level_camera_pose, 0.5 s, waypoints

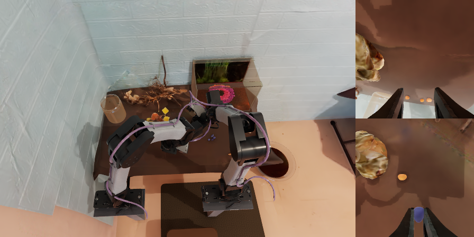R 63 859 502, -53 81 25, 65 20 74, 9. L -78 876 397, -46 85 27, -20 20 -96, 30. Camera 930, -1 85 52, 100 2 0
R516715375447581525565520574009 L481719349454585527480520404030

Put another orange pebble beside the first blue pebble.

R482716389438578506528514595003 L447718353467584542464530412030
